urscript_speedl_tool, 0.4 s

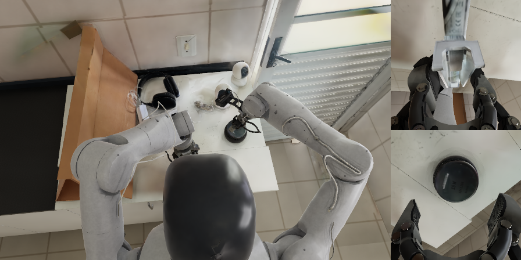R 159 993 522, -18 97 17, 67 0 74, 101. L -43 1020 372, 12 99 -9, 92 -8 38, 41. Camera 1107, -2 90 44, 100 2 0

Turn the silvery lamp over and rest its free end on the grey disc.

speedl(in_tool([0.001, -0.003, -0.008, 0.11, 0.07, 0.02]), a=5) # right
rq_move(41) # right
speedl(in_tool([-0.025, 0.041, -0.096, -0.45, 0.16, 0.17]), a=5) # left
rq_move(255) # left
